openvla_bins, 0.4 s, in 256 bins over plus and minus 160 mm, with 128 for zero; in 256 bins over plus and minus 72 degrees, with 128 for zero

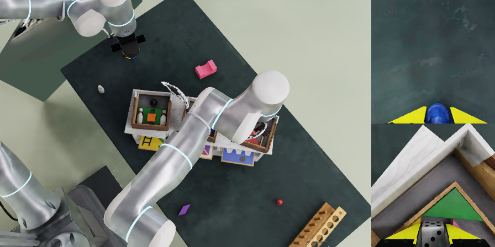R 237 4 1408, 9 24 97, 50 83 -25, 19. L -225 -288 1654, 4 38 92, -93 35 -10, 15. Camera 1533, 0 -29 -96

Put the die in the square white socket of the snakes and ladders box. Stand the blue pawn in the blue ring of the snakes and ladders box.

127 123 115 128 128 128 0 128 128 128 128 128 128 0
